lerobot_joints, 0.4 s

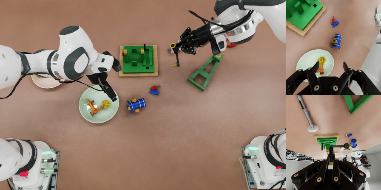R joints 22 12 5 -130 80 132 54, 457 -134 181, -6 80 -60, -100 -3 6, 17. L joints -30 -1 -15 -145 -35 134 34, 250 169 134, -34 -25 -91, -72 -55 42, 88. Camera -66 13 1039, 33 1 -94, -2 -100 -2
{"right_j1.pos": 21.8, "right_j2.pos": 12.0, "right_j3.pos": 4.6, "right_j4.pos": -129.6, "right_j5.pos": 80.1, "right_j6.pos": 131.7, "right_j7.pos": 53.7, "right_grip.pos": 19, "left_j1.pos": -29.9, "left_j2.pos": -1.0, "left_j3.pos": -15.2, "left_j4.pos": -144.7, "left_j5.pos": -34.6, "left_j6.pos": 134.0, "left_j7.pos": 34.3, "left_grip.pos": 100}

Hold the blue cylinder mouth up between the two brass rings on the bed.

{"right_j1.pos": 15.4, "right_j2.pos": 28.5, "right_j3.pos": 7.0, "right_j4.pos": -113.6, "right_j5.pos": 98.4, "right_j6.pos": 117.1, "right_j7.pos": 34.3, "right_grip.pos": 0, "left_j1.pos": -31.8, "left_j2.pos": 15.6, "left_j3.pos": -18.2, "left_j4.pos": -136.0, "left_j5.pos": -41.0, "left_j6.pos": 139.8, "left_j7.pos": 49.6, "left_grip.pos": 100}
